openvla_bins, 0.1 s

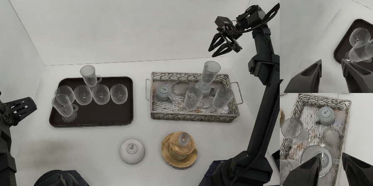R 323 -181 833, -59 59 55, -19 -77 61, 32. L -411 62 621, -40 -6 92, 82 -47 33, 30. Camera 832, 0 -58 -81

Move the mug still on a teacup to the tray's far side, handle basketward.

127 132 134 128 128 128 117 128 128 128 128 128 128 118
